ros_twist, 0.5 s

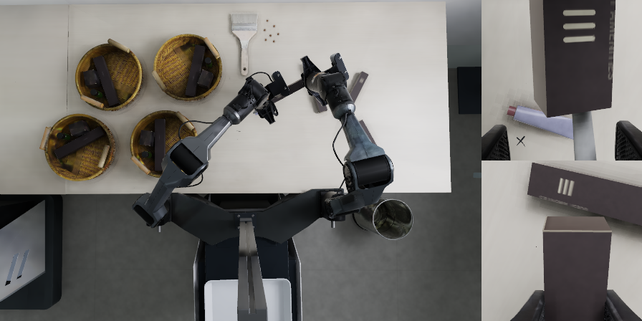R 412 -221 116, 34 7 -94, -83 -44 -34, 27. L 347 -70 91, 10 -17 -98, -90 -44 -2, 53. Camera 110 2 1146, 4 1 -100, -3 -100 -1

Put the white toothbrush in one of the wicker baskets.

right_twist: {linear: {x: 0.000, y: 0.000, z: 0.000}, angular: {x: 0.00, y: 0.00, z: 0.00}}
right_gripper: {position: 0.024}
left_twist: {linear: {x: 0.001, y: -0.002, z: -0.001}, angular: {x: 0.00, y: 0.00, z: -0.01}}
left_gripper: {position: 0.054}
